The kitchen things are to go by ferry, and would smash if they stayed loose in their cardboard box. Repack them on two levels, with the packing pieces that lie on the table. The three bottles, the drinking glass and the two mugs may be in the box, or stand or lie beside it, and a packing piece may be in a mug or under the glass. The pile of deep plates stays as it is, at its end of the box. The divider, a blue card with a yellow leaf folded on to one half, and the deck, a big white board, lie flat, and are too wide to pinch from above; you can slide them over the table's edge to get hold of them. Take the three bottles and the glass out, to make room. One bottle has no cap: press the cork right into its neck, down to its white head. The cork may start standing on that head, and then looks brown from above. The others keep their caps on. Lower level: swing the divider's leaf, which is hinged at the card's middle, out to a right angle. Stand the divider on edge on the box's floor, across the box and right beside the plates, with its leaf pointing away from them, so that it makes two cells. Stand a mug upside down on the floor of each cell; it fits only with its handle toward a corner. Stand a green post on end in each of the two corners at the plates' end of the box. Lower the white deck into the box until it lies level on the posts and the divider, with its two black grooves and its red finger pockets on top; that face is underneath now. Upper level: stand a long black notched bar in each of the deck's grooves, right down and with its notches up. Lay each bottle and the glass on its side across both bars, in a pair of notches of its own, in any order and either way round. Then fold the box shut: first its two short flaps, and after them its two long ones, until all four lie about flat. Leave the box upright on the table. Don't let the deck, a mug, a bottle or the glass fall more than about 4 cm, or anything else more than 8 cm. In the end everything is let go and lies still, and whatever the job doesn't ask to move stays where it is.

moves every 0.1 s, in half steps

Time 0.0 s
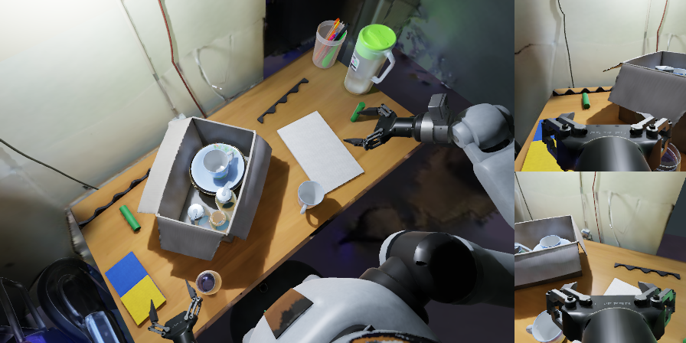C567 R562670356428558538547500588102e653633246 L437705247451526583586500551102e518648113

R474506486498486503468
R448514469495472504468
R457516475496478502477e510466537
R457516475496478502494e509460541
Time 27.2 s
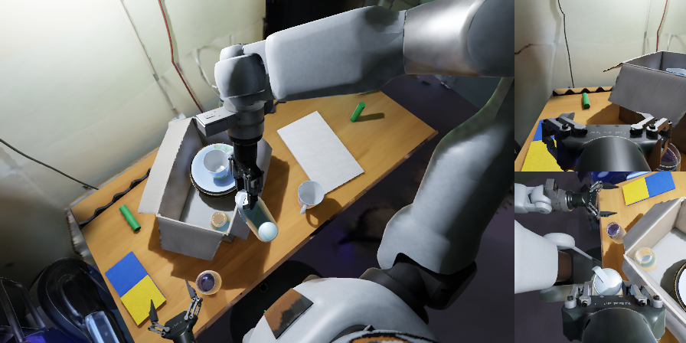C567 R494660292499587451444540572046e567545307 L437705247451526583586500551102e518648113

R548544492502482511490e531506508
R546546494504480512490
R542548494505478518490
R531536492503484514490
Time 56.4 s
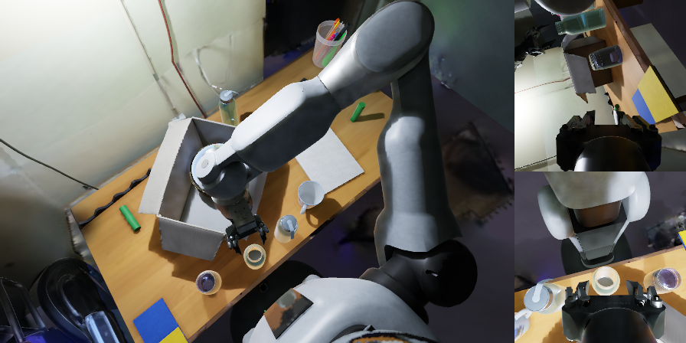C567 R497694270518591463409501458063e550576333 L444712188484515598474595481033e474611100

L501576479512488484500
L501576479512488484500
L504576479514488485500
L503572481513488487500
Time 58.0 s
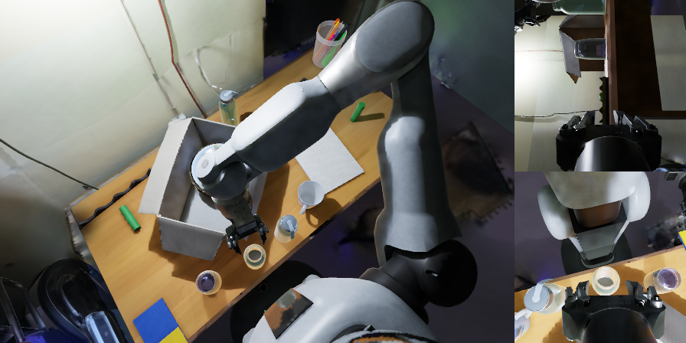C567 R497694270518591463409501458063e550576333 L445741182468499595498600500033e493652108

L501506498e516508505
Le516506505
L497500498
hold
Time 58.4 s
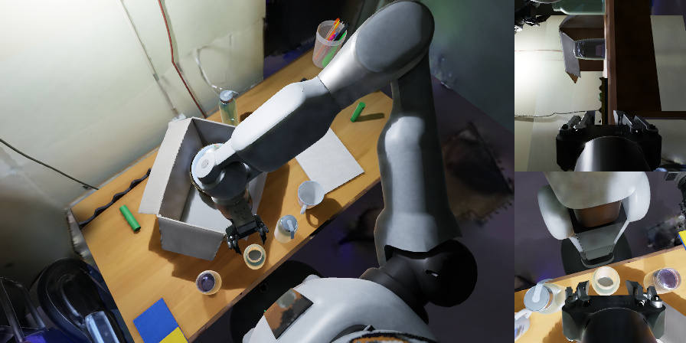C567 R497694270518591463409501458063e550576333 L445741182468499595498600500033e495653108

hold
hold
L489502524
L483502546
L481496552
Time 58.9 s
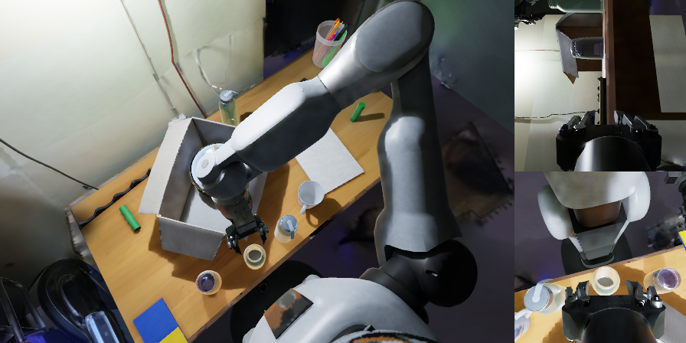C567 R497694270518591463409501458063e550576333 L443742187468500595498600499033e495654109

L491496530
L492498523
L491500525
L490496527
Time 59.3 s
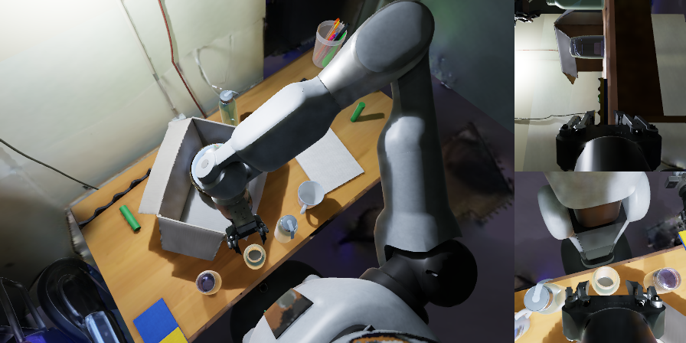C567 R497694270518591463409501458063e550576333 L442742192468500595498600500033e495655109

L492496521e513508506
L494498517e513508506
L492498516
L493500515
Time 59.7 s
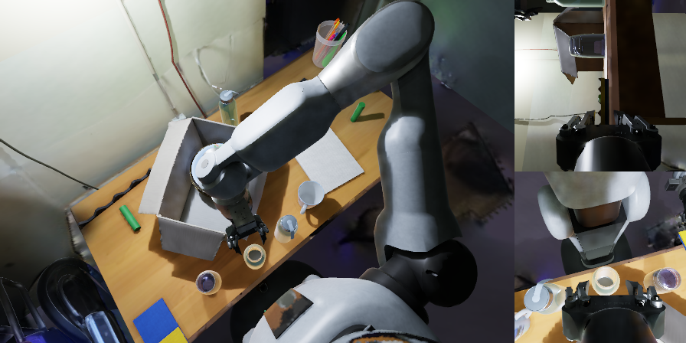C567 R497694270518591463409501458063e550576333 L441741195468500595498600500033e496656110

L495500516
L496500514
L497498508
L498498503
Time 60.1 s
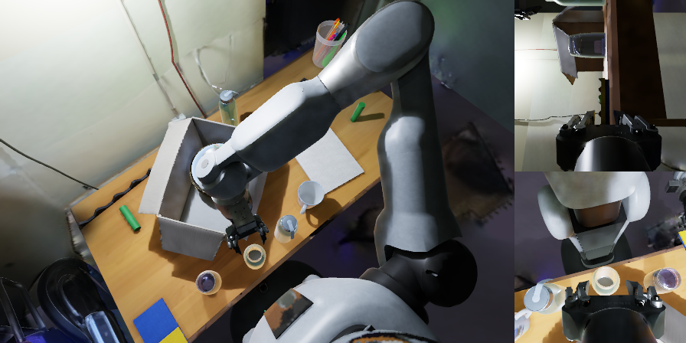C567 R497694270518591463409501458063e550576333 L440741197468499595498600500033e496657110

hold
hold
hold
L500500500500500500468
L500500500500502500468
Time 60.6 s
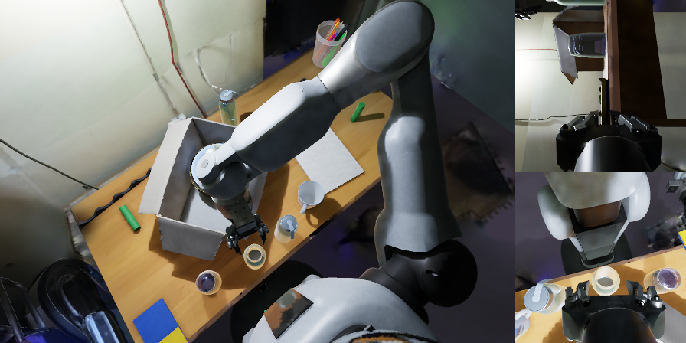C567 R497694270518591463409501458063e550576333 L440741197468499595498600500017e496657110

L500500500500500500480
L500500500500500500488
L500500500500500500488
L500500500500500500488
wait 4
R487492501504502509469 L504472498
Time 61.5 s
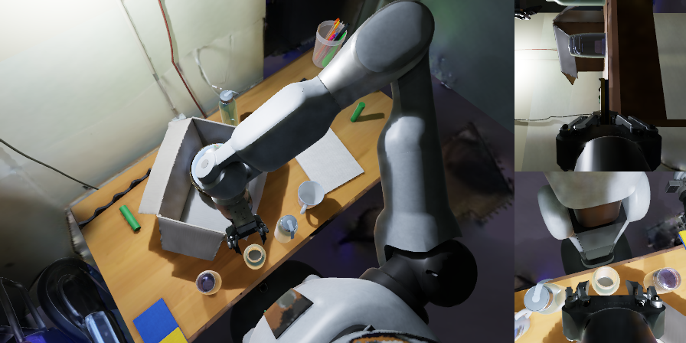C567 R496694270517592463409500458059e551576333 L440740197468500595499600500013e496655110

R475484503505504518469 L508442495
R470476502506506520479 L512426496
R480484501506504513494 L506446502
R480486501506504513500 L508454521504500498490
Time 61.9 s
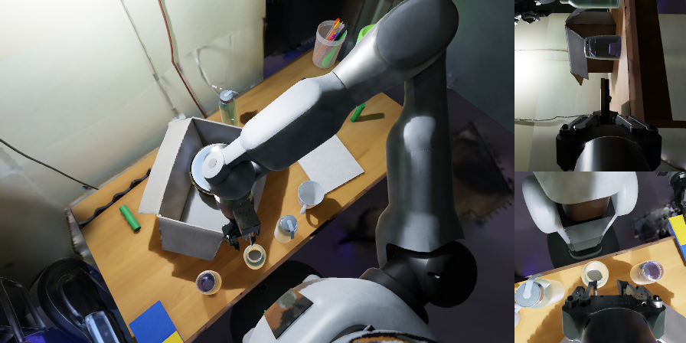C567 R491691270505594467408491461033e556574332 L442729197468500595499600500013e499646106

R473482502505504518500 L513448539505500496490
R470478502507504519500 L518438547506500494490
R482486503506504513500 L511456531
R482486503506504513500 L512458534507502493490
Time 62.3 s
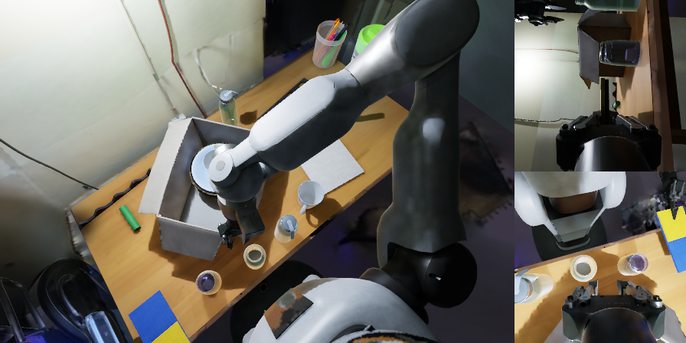C567 R485688271493595471409482464033e560572331 L444720204468498595503600503013e501640105

R475482503505504518500 L512456544509504487490
R468478501506504520500 L518446554510506485490
R483486501504504512500 L512462536505504492490
R475482503506504516500 L512462536508508484490
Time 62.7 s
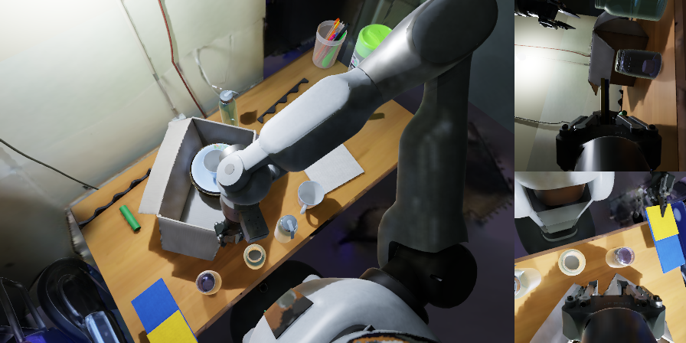C567 R480685272480595475410472466033e564570331 L447712212471496596513599508013e500636104

R458472506511508528500 L514456545512512470490
R456468503511508531500 L518446554516512468490
R462470500511506528500 L518446554517510470490e450484489
R477482499506504516500 L512464536510508480490e449488491
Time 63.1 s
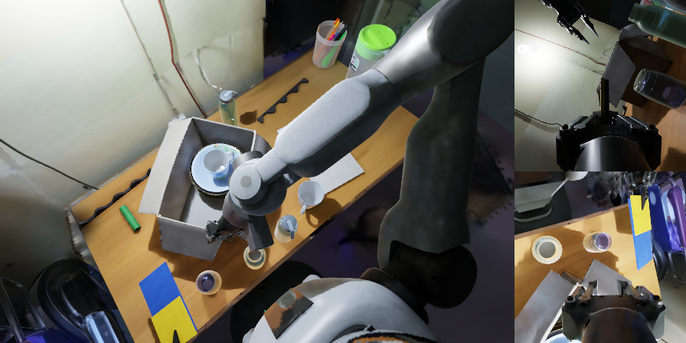C567 R471679273461590483415457469033e568569330 L449702222476492597535592516013e494633102

R481484500506504513500 L514464537510504485490
R472480503507506519500e507506504 L517456544515498481490
R470478502508504521500e507508504 L520444553520498480490
R485490498502502511500 L510466533512500489490e478506500
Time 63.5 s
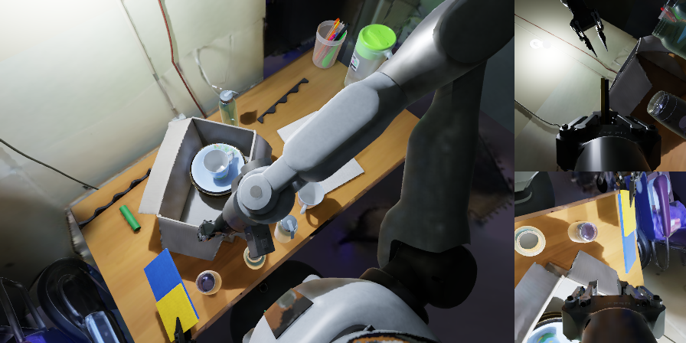C567 R465675274449585489420448469033e569569330 L451694230475487596546585524013e491634102

R486492496504502509500 L510466533509502489490e468500498
R474484500505506518500 L512456544511504483490
R475484498505504518500 L518448550514504483490
R486492496504502509500 L512458536510504488490
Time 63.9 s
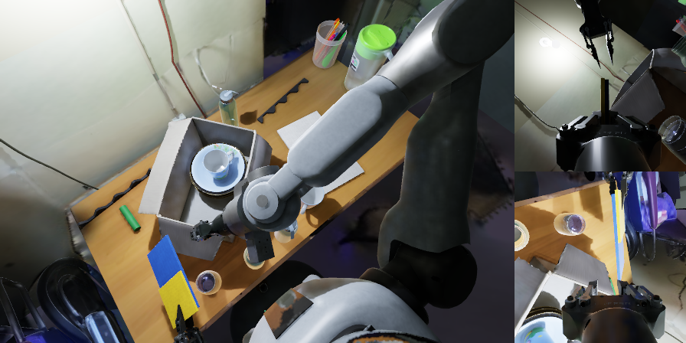C567 R460672275440580493425441470033e568569331 L453687237474483595554579529013e487635102

R487492499504502509500 L512468529506504490490
R484490499504502509500 L511472528506506490490
R488494497502502508500e488484490 L508472524506506490490
R488494497502502508500e489482488 L506478520504506493490
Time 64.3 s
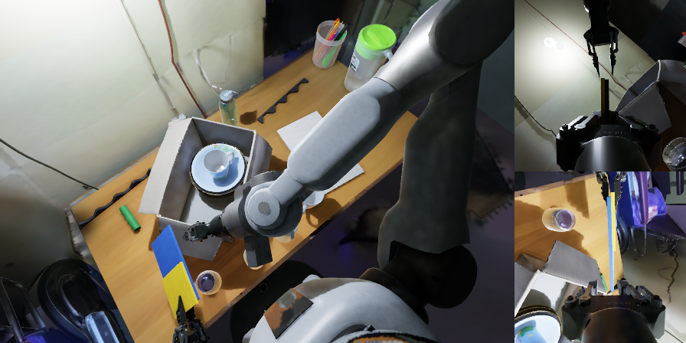C567 R456670275434575496429436471033e567568330 L455681243477481595562573530013e484636102

R494496501504502505500 L508482517504504493490
R494496501502500504500 L506484513503502495490
R496496500502500504500 L505488510502502497490
R497498501e493480486 L504490509502502497490
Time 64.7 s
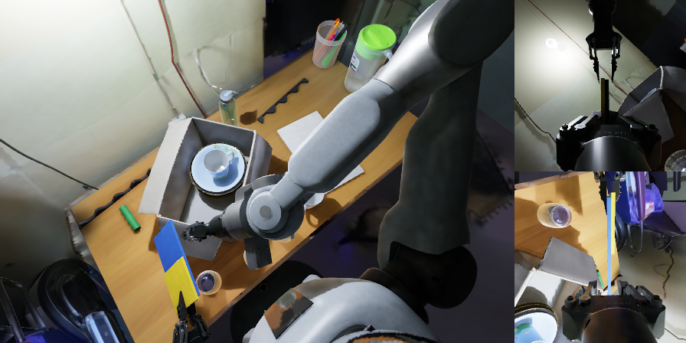C567 R455669275432573498431434470033e566567329 L456679245477480595564570530013e483636102

R496498500502500501500e490476482 L504490509502502497490
R496498502503500502500 L504490509502502497490
R494498501502502504500 L504490509502502497490
L503492507
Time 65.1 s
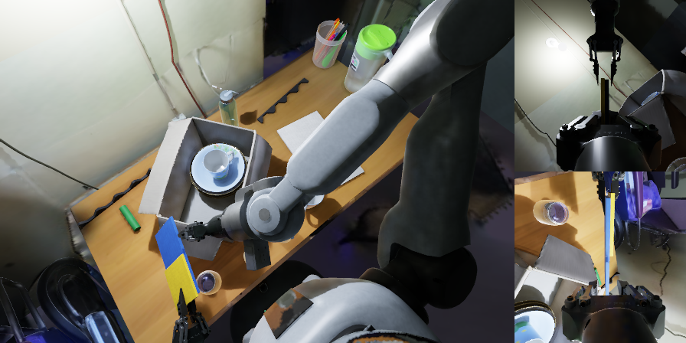C567 R454668275430572499432433470033e564564327 L456677247478480595567568530013e482637102

Re494484487 L502496504
Re496484488
hold
hold
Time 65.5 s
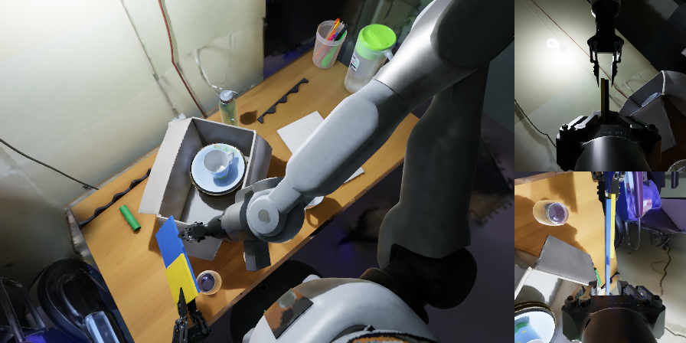C567 R454668275430572499432433470033e563563326 L456677247478479595567568530013e482637102

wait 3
R487512499
R475522498
R473526502
R479522503e459490486
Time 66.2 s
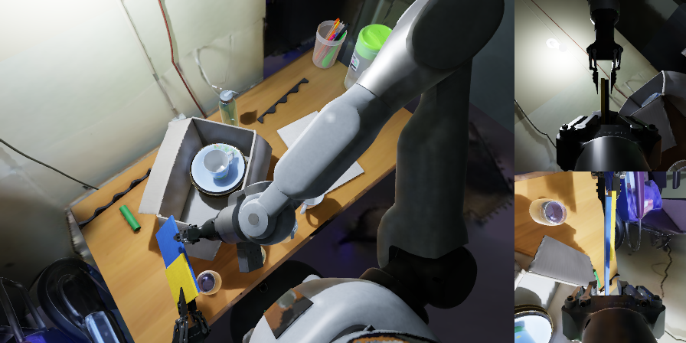C567 R450672274430572499432433470033e557564326 L456677247478479595567568530013e482637102

R482518503e465484480
R486514503
R489510502
R492510502
